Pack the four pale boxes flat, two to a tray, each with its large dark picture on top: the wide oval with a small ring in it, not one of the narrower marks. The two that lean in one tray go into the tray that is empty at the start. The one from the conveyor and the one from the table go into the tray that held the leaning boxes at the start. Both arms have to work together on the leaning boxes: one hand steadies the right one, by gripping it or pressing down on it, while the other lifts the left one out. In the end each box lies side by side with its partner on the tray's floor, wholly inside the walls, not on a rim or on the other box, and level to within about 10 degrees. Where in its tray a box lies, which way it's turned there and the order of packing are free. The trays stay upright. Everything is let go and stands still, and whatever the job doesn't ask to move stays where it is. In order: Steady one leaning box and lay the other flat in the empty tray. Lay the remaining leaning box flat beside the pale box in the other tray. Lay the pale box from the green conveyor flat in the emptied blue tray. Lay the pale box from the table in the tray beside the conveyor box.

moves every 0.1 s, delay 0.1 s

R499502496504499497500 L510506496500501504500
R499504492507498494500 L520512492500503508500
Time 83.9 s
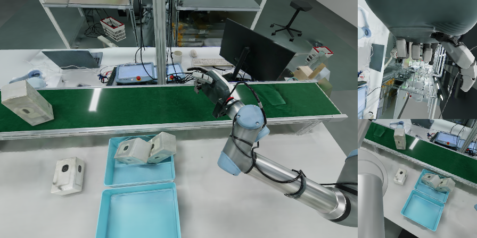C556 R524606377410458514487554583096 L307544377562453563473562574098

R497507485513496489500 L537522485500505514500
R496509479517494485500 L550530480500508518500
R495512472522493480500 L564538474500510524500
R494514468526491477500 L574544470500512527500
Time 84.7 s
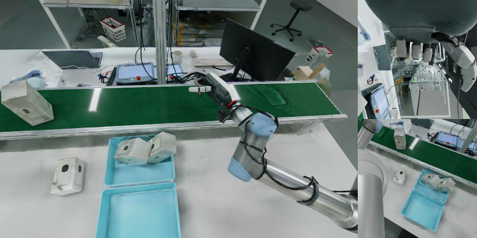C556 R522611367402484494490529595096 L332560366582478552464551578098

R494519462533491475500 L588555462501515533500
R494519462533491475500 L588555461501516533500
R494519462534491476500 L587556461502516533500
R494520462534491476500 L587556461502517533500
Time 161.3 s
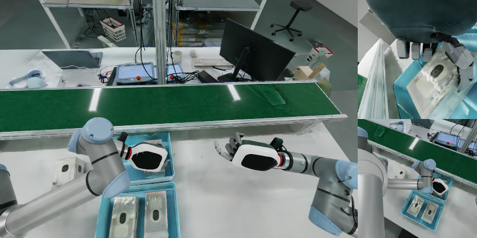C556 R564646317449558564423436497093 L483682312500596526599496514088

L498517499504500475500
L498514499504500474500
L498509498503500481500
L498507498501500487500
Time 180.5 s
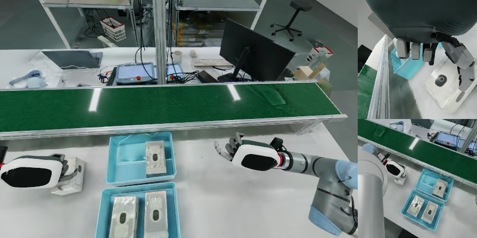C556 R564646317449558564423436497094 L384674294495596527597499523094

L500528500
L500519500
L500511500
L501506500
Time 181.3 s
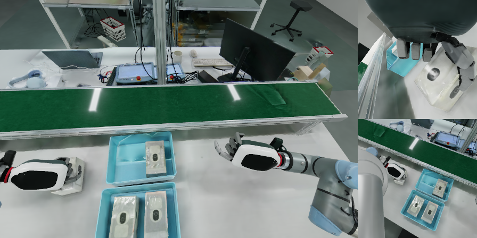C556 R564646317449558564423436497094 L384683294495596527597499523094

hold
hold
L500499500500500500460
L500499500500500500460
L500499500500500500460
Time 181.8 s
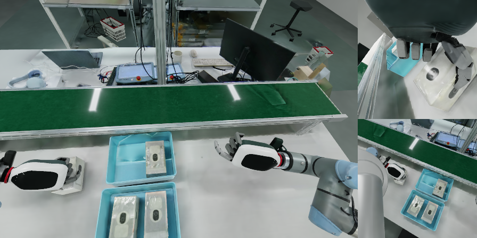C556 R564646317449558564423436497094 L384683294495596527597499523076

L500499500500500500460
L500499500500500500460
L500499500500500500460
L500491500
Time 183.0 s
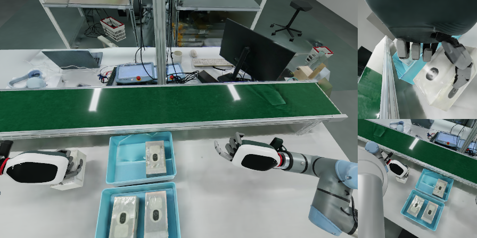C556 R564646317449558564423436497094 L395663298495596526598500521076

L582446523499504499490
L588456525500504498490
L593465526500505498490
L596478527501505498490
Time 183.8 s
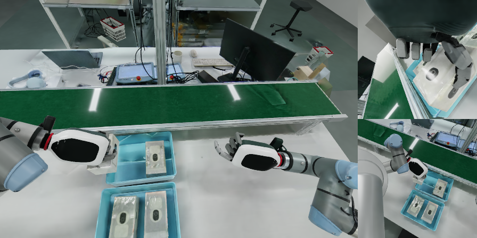C556 R564646317449558564423436497094 L438648310498596527599498515076

L562516516500501502490
L543514511
L528510506
L516507503
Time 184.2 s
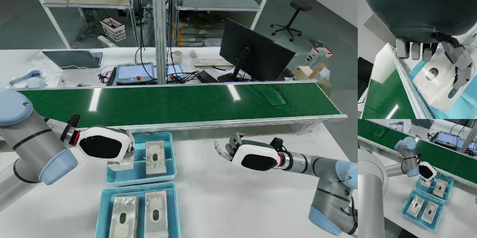C556 R564646317449558564423436497094 L451652314497596527599499514076

L508504501
L505503501
L503502500
L502501500
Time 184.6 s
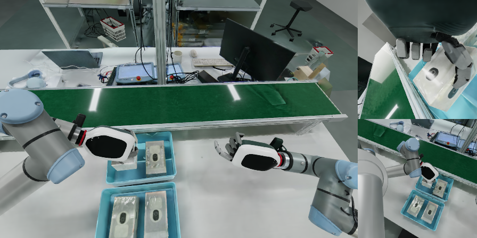C556 R564646317449558564423436497094 L453652314497596527599499514076

hold
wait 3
L499512500
L499525500499500500490
L499541499
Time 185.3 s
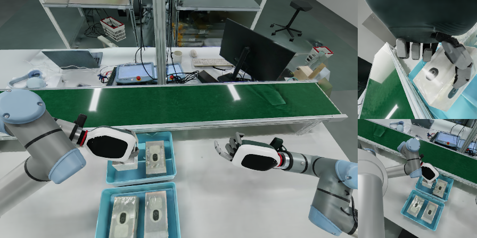C556 R564646317449558564423436497094 L453653314497596527599499514076

L499553499498500500490
L499560499
L499563499
L499559499
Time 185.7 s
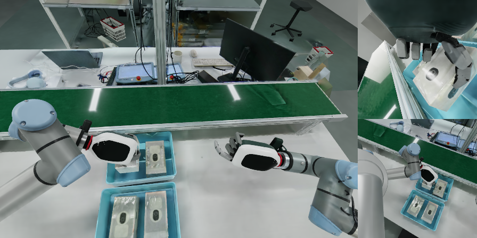C556 R564646317449558564423436497094 L453666314497597525599500514076

L499553499
L499542499
L499532500
L499521500500500500527
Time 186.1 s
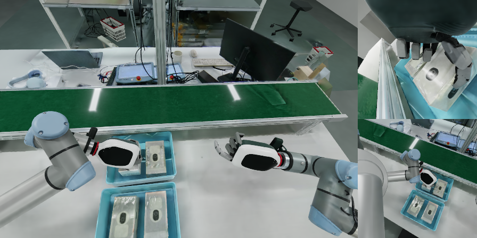C556 R564646317449558564423436497094 L453678314497597525599500514076

L499513500500500500527
L499507500500500500527
L499504500500500500508
L499502500
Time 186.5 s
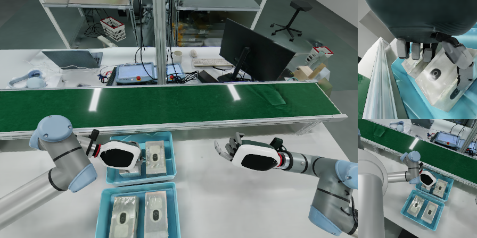C556 R564646317449558564423436497094 L453681314497597525599500514087

hold
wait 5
L500487500
L500475500
L497457499
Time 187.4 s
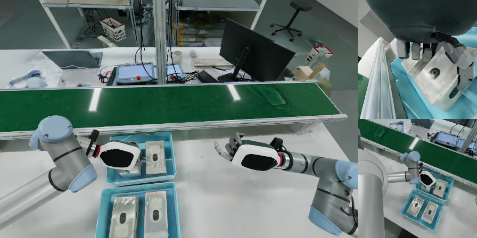C556 R564646317449558564423436497094 L453681314497597525599500513088

L495444500
L481435498
L468431496
L456433494
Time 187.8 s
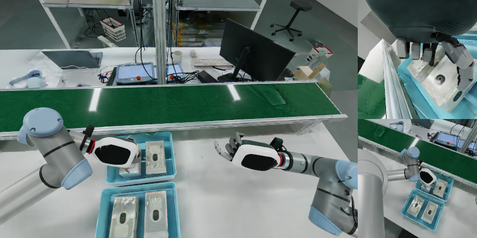C556 R564646317449558564423436497094 L450667313497597525599500513088

L449436493
L449446492
L453454492
L466468494
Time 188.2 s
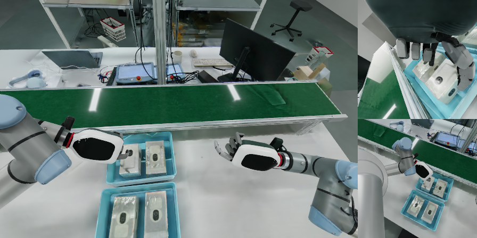C556 R564646317449558564423436497094 L440654312497597525599500514088

L478479496
L488488498
L494494499
L497497500
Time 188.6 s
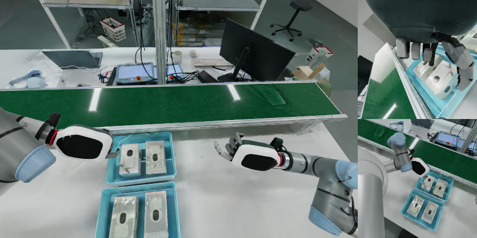C556 R564646317449558564423436497094 L434648311497597525599500514088

L498498500
hold
hold
hold
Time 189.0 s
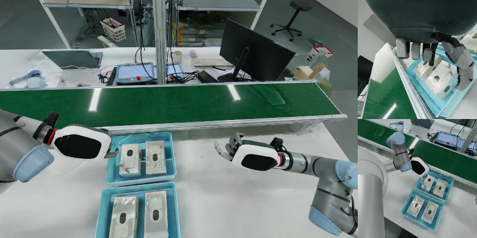C556 R564646317449558564423436497094 L433648311497597525599500514088

hold
hold
hold
hold
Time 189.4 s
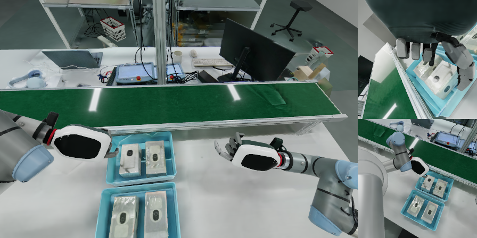C556 R564646317449558564423436497094 L433648311497597525599500514088

hold
hold
hold
hold
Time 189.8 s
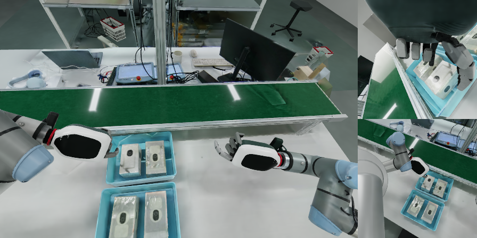C556 R564646317449558564423436497094 L433648311497597525599500514088

hold
hold
hold
hold
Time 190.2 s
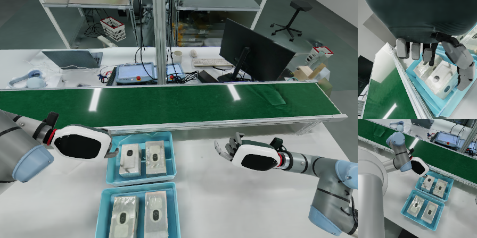C556 R564646317449558564423436497094 L433648311497597525599500514088

done
